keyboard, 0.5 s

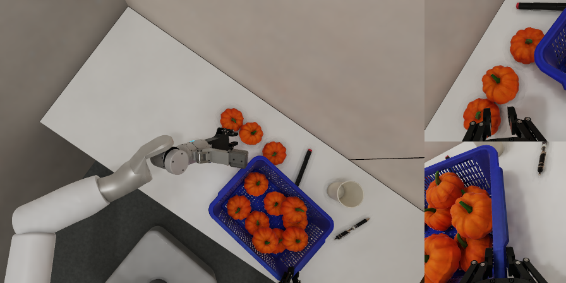R 257 920 -340, 34 59 73, 68 38 -63, 17. L 71 880 77, 67 69 26, 2 34 -94, 23. Camera 1012, 0 100 8, 100 0 0

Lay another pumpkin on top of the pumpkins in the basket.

R> x17 L> a11 f7 w30 i1 e1
